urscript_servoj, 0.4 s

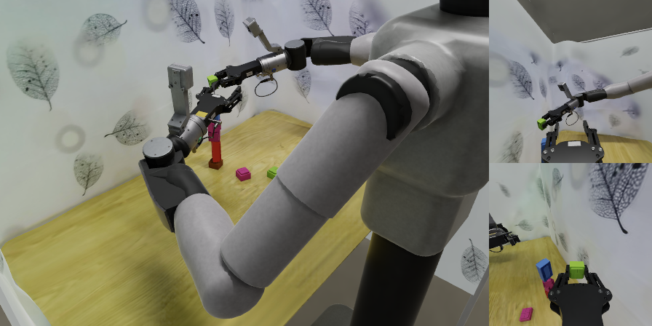R joints 63 35 -71 -53 62 -4 47, 629 -61 226, 41 89 -21, 91 -42 0, 31. L joints -19 34 29 -87 -48 -10 -51, 476 37 275, 32 -92 21, -94 -33 -2, 58. Camera -182 620 632, 60 -59 -54, -70 -71 0
servoj([1.0970, 0.6109, -1.2424, -0.9189, 1.0781, -0.0736, 0.8217]) # right
rq_move(141) # right
servoj([-0.3394, 0.5976, 0.5123, -1.5155, -0.8398, -0.1732, -0.8882]) # left
rq_move(46) # left

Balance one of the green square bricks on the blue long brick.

servoj([0.9494, 0.6664, -1.1619, -1.0501, 1.1611, -0.2606, 0.7356]) # right
rq_move(162) # right
